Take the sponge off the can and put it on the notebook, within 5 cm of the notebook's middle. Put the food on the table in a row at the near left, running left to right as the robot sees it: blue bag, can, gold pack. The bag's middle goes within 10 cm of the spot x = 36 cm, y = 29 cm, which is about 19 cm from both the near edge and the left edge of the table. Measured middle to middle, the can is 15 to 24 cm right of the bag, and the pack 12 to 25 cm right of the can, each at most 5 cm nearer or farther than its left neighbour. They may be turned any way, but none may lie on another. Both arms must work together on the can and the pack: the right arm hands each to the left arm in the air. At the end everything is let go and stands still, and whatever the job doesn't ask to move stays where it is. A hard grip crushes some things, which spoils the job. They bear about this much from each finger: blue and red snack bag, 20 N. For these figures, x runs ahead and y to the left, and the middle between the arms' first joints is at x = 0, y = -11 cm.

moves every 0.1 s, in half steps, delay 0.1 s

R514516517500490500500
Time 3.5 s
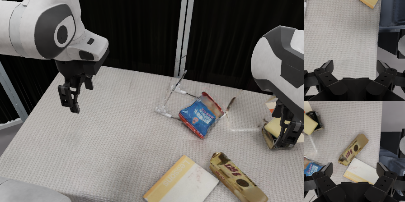C546 R577631349499600500477500403085e550546234 L455632376501600498477498403085e428546262

R527534535500480500500
R541552550498472500500
R549568558496468499500
R554576563494466499500
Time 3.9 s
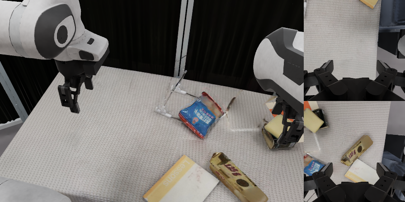C546 R581634354499600503488503401085e552544239 L455632376501600498477498403085e428546262

R553576568491464498500
R552572572491464498500
R550570572493464497500
R550568572493464497500
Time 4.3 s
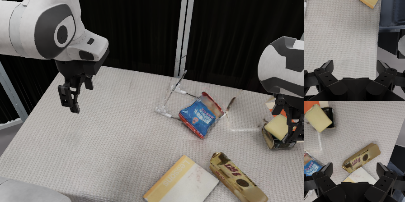C546 R589645363498600503507503400085e557539255 L455632376501600498477498403085e428546262

R552568572493464497500
R553568570493464497500
R554568572495464497500
R552570572495464497500
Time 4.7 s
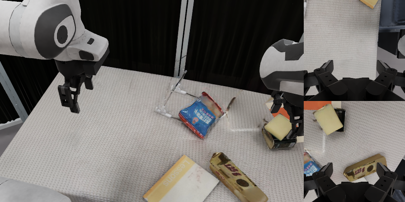C546 R595652371499600502523502403085e561538268 L455632376501600498477498403085e428546262

R552572572495464497500
R548572571496466499500
R548572573496466501500
R546572573496466501500
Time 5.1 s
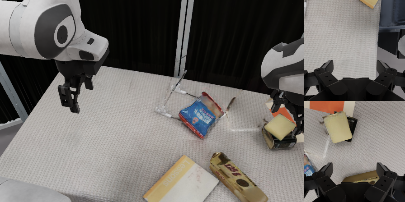C546 R602661380500600501540501408085e564539283 L455632376501600498477498403085e428546262

R548572573496466501500
R534556556496476501500
R533552552498480500500
R529548546498480500500
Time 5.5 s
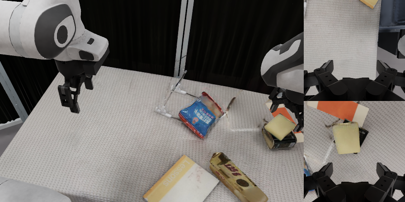C546 R608668388501600500553500415085e567543295 L455632376501600498477498403085e428546262

R531544544499480502500
R527536535499486502500
R526534531499490502500
R523532527499494502500
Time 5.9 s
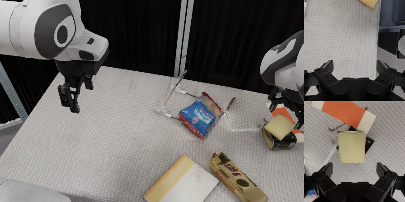C546 R611672393501600500560499420085e568546302 L455632376501600498477498403085e428546262

R519530526
R516530525500496502500
R514528523
R513528522500496502500
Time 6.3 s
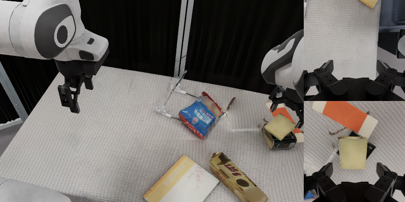C546 R613674395501600500561499421085e569547305 L455632376501600498477498403085e428546262

R513528522
R513526520
R510522516
R507520513
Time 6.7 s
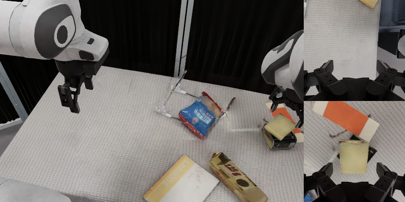C546 R615676397501600500562499421085e570549308 L455632376501600498477498403085e428546262

R503518512
R502516510
R502514508
R503510505
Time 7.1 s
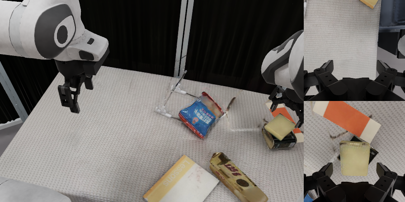C546 R615677397500600500562500422085e571550309 L455632376501600498477498403085e428546262

R503506503
hold
hold
R498496499
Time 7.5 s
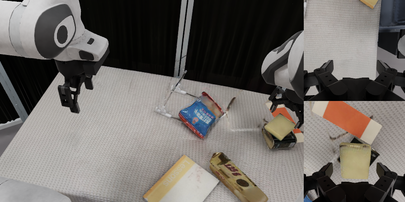C546 R615679398500600500562500422085e571550310 L455632376501600498477498403085e428546262

R498496499
R497496497
R497496497
R497496497
R497496497
R497496497
R497496497
R497496497
R497496497
R497496497
R497496497
R497498497
R497500497
R497500495
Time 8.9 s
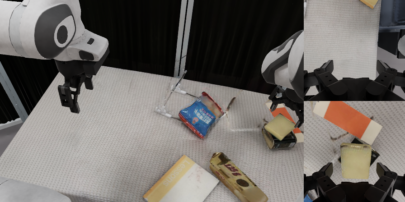C546 R615678398500600500562500422085e571550310 L455632376501600498477498403085e428546262

R499502494
R499502494
R499520494498504500500
R499536494498508500500
R499536496500510500500
R502544501500508500500
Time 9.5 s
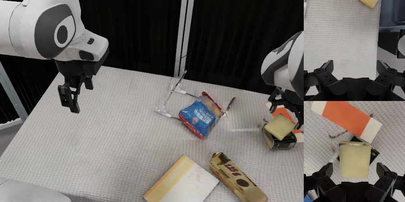C546 R614680397499600499561500421085e571550310 L455632376501600498477498403085e428546262

R506548507501506498500
R507548511
R507546511
R507542511
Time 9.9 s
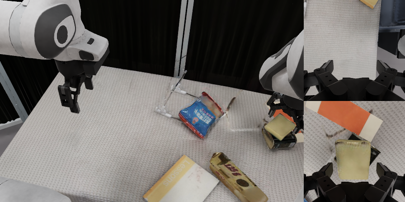C546 R614684396499600499560500420085e571551312 L455632376501600498477498403085e428546262

R507538513
R509536512
R509532512
R509528512
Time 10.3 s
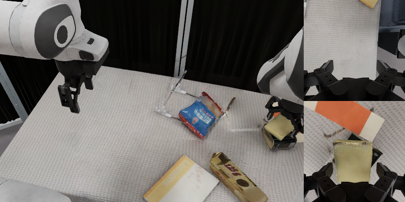C546 R614687396499600499560500420085e572552313 L455632376501600498477498403085e428546262

R509522512
R509520512502504500460
R509518512502504500460
R509516510500504500460
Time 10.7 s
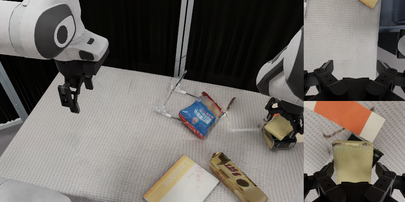C546 R614688396499600500559500420062e572553314 L455632376501600498477498403085e428546262

R508512508500502500460
R506508509500502498460
R506504509500502498460
R506504509500500498460
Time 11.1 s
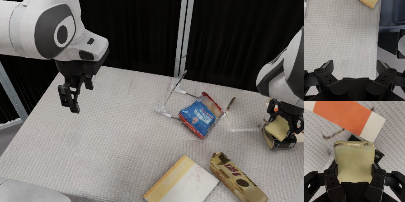C546 R614689396499600500559500419058e572553314 L455632376501600498477498403085e428546262

R506502507
R504502507
R504502507
R504502507
R504502507
R504502507
R503502505
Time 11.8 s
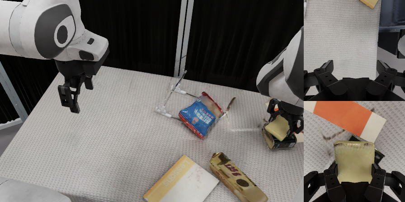C546 R615689397500600500559501419058e572554315 L455632376501600498477498403085e428546262

hold
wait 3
R495476495
R488450491
R463444476
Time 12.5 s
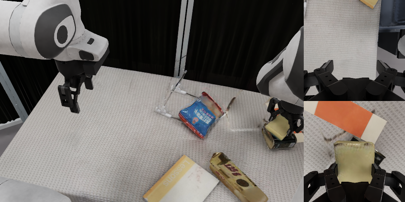C546 R615688398500600501558501419058e572553314 L455632376501600498477498403085e428546262

R439442459
R417448444
R401460429
R396468418
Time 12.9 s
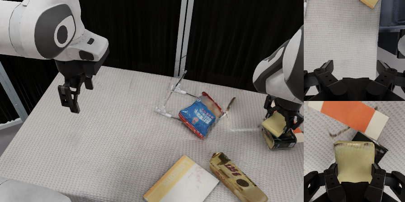C546 R608685397500600500558500419058e570551311 L455632376501600498477498403085e428546262

R400472415498500500490
R404474414
R406474415
R423474426
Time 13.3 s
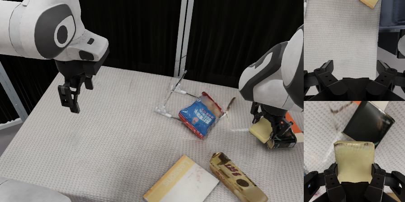C546 R593684388499600499557500418058e566546304 L455632376501600498477498403085e428546262

R421476426
R418476425
R428478431
R421478428
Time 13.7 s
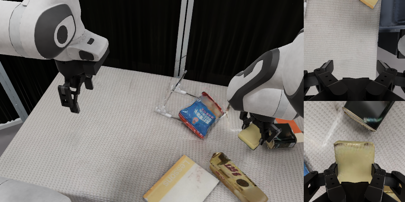C546 R583684383499600499557500418058e563544299 L455632376501600498477498403085e428546262

R418478425501500498490
R428478431
R423478428
R421478426
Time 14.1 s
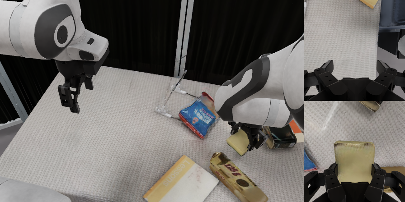C546 R571684377499600499556499417058e560542294 L455632376501600498477498403085e428546262

R432480432
R428480429
R425482425
R434482431
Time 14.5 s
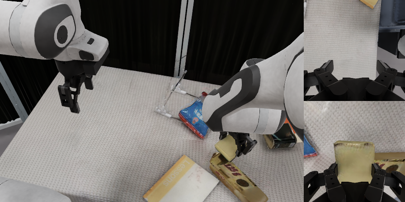C546 R562684372499600498556499417058e559540289 L455632376501600498477498403085e428546262

R431482426
R427482425503500497490
R438482430
R433484427
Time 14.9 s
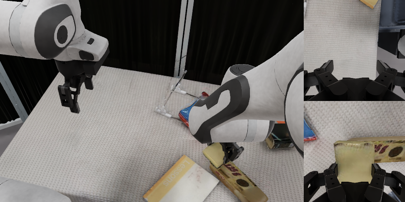C546 R551683366499600498555499417058e556539285 L455632376501600498477498403085e428546262

R431484426
R441484432
R436488429
R432492428
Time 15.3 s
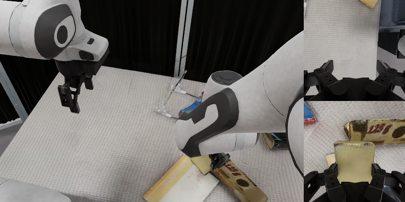C546 R541683360500600499556499417058e554539281 L455632376501600498477498403085e428546262

R443494431
R443508433
R447520434
R455542439
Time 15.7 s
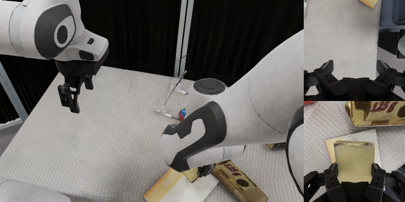C546 R530685354500600500556500417058e552539280 L455632376501600498477498403085e428546262

R462562443
R477576454
R489584463
R499574471
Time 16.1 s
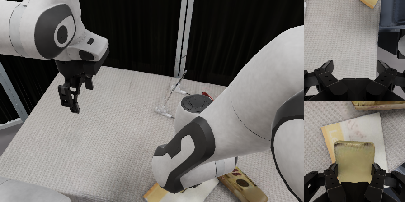C546 R525693350500600501555501417058e550540285 L455632376501600498477498403085e428546262

R505560478
R511536485
R513516493
R511502495500500498527
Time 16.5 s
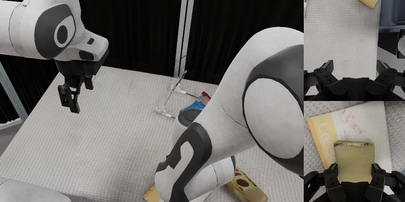C546 R524701348499600500555500417058e549542295 L455632376501600498477498403085e428546262

R511498495500500498527
R511498493500500498527
R508498492500500498519
R506470492500500498507
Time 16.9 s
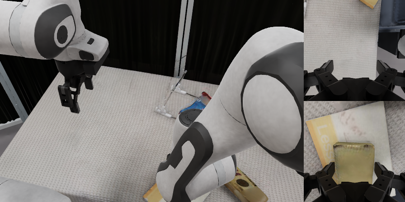C546 R525701348500600500555500417085e549542295 L455632376501600498477498403085e428546262

R502442491
R507414503
R510394514
R519396537502498501500
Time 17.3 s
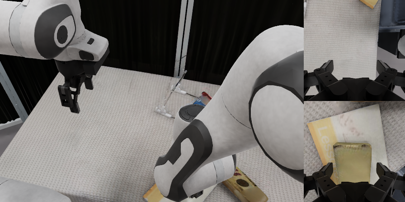C546 R526694349501600498554498416084e550541288 L455632376501600498477498403085e428546262

R525408552501498504500
R532438566499500506500
R538466575498500509500
R540488581494500510460 L521516509500492500460
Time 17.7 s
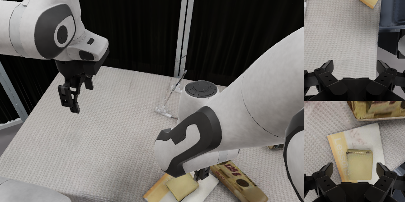C546 R530683358500600501554501416084e553539280 L455632376501600498477498403085e428546262

R536502584492500508460 L541532517500484500460
R531514587492500508460 L562548526500476500460
R526518591492500510460 L575564530498472499460
R524520591492500510461 L579572531498472499460
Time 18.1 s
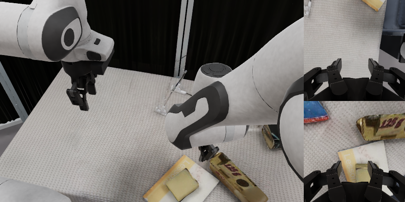C546 R538681370498600500553501415039e554540286 L461635378501600500485500401045e430544266

R524520591492500510474 L580574533495472497461
R524516593492500510488 L580572533495470497473
R522514593492500510500 L578568533497470497488
R523512595493500512500 L580564534497470497500
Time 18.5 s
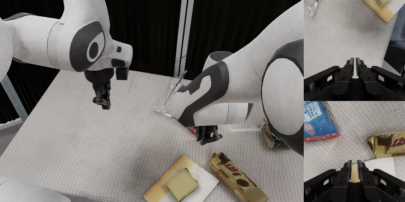C546 R545683384496600498551500414012e555543298 L473646383502600501501501400006e434540277

R523512595493498512500 L581560536497470497500
R523512595493498512500 L583560538497470497500
R521512596495500512500 L583562538497470497494
R519512596495500514500 L585564537495470497514
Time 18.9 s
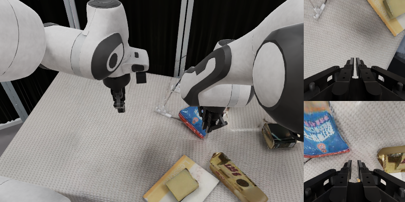C546 R550684396495600496550499413012e557547307 L481653386502600502513502401006e438538287

R517512597495500514500 L585564537495470495500
R517510599495498514500 L585566539495468495505
R520510600495498514500 L584566542497468497493
R512508587495498514500 L570558535498474499487
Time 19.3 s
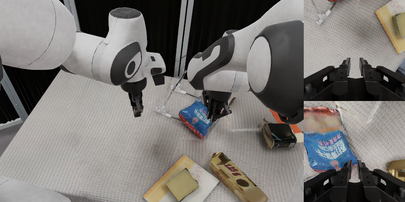C546 R557685410493600494549498413012e559554317 L494662391504600502529500404007e443538300

R511508588495498514500 L568558537498476499500
R511508592497498515500 L569560539498474500500
R505506583497498515500 L560554535500476500500
R509506588497498515500 L566558536500476500500
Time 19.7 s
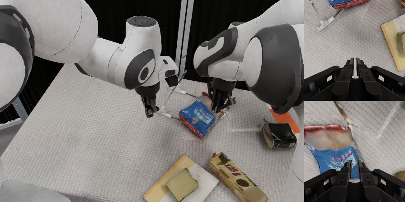C546 R562686419491599493548498412012e562560324 L502668394504600502539500408006e446540311

R509506592497498515500 L570562537500474498500
R506504585497498515500 L565556532500478498500
R507504591497498515500 L570558535498476499500
R508506597498498517500 L574562536498474500500
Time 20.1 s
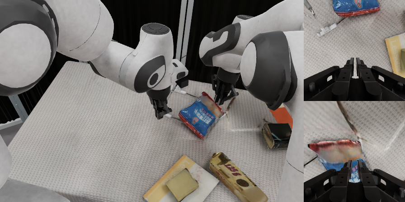C546 R567687430490599491547497412012e564567331 L510674398504600502550500413006e450543321

R504504587500498516500 L566556534500478500500
R503510583502498516500 L564556534500478500500
R499514572501496514500 L555552534500480500500
R492512563501496514500 L547548532500482500500
